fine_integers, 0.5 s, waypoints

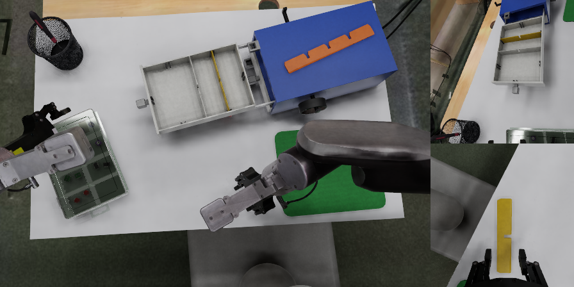R 226 81 48, -15 31 -94, 90 44 0, 41. L 355 383 206, 55 -32 -77, -83 -34 -45, 39. Camera 204 146 816, 17 -1 -98, -6 -100 0
22608,8063,4835,-14945,-24065,-2648,4093,35467,38328,20563,-22786,17558,-10236,3865

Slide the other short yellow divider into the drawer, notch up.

22498,8155,1139,-14931,-24047,-2590,4232,35477,38307,20579,-22783,17565,-10235,3932
